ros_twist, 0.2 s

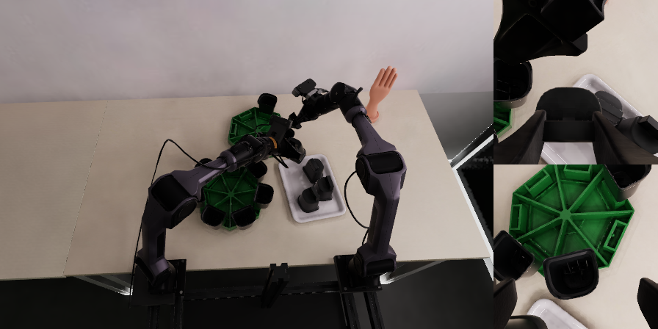R 491 -136 188, 29 48 -83, 69 -70 -17, 98. L 378 -100 189, 49 -58 -65, -64 -75 18, 39. Camera -178 41 1010, 50 0 -86, -1 -100 -1

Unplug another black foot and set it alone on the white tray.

right_twist: {linear: {x: 0.022, y: -0.022, z: -0.007}, angular: {x: -0.26, y: -0.15, z: 0.15}}
right_gripper: {position: 0.098}
left_twist: {linear: {x: -0.036, y: -0.033, z: -0.022}, angular: {x: 0.38, y: -0.07, z: -0.58}}
left_gripper: {position: 0.027}
